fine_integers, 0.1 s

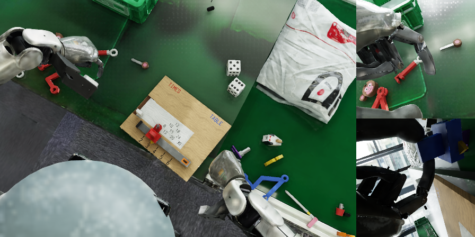R 329 -163 65, 45 -31 -84, 32 93 -17, 22, tips 91 101 104, 39 137 133, 15 103 70, -4 109 76, -20 104 68. L 375 314 165, -26 -16 -95, -89 43 17, 38, tips 96 -103 97, 41 -149 135, 15 -102 70, -3 -112 70, -17 -107 70. Camera 141 -94 1157, 24 13 -96, 47 -88 0
32893,-16293,6466,3637,25753,-3443,2157,9140,10128,10355,3926,13660,13255,1483,10321,6966,-358,10871,7616,-1961,10442,6810,37542,31368,16486,15282,-23779,-76,3828,9580,-10256,9657,4090,-14943,13452,1524,-10159,7002,-264,-11202,7021,-1701,-10698,7001

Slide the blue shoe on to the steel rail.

32464,-14017,7121,3378,25719,-3254,0,9143,10127,10353,3926,13644,13250,1483,10319,6971,-358,10871,7616,-1961,10442,6810,37552,31369,16493,15283,-23779,-74,4221,9542,-10337,9651,4086,-14878,13442,1524,-10158,7005,-264,-11202,7021,-1701,-10698,7001
